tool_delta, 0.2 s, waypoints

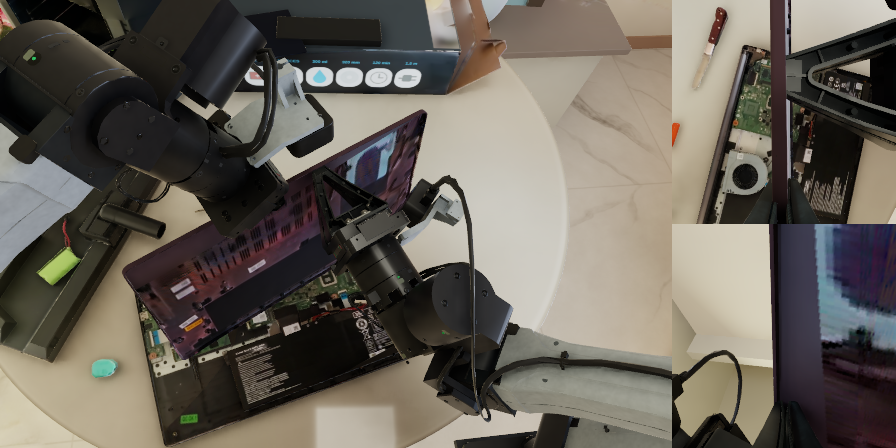R 12 425 283, -53 -20 83, -11 98 17, 3. L -42 430 262, 42 88 23, 56 -5 -82, 6. Camera 713, 5 88 48, 100 -5 0

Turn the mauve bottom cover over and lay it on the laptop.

R500500500500500500497 L500500500500500500494
